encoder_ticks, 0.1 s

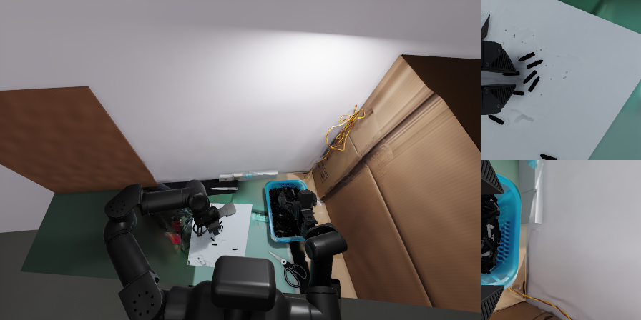R joints 2 -14 -8 -145 -32 83 -10, 484 -231 145, 79 13 -60, 17 -99 1, 108. L joints -86 44 -99 -115 120 75 41, 298 129 38, 0 0 -100, -90 -44 0, 16. Camera 71 12 1225, 46 2 -89, 7 -100 2
2071,1884,1953,400,1678,2993,1930,108,1065,2549,916,742,3413,2899,2509,16

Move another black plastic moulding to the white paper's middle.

2071,1884,1953,400,1678,2993,1930,108,1054,2551,897,645,3397,2909,2508,17
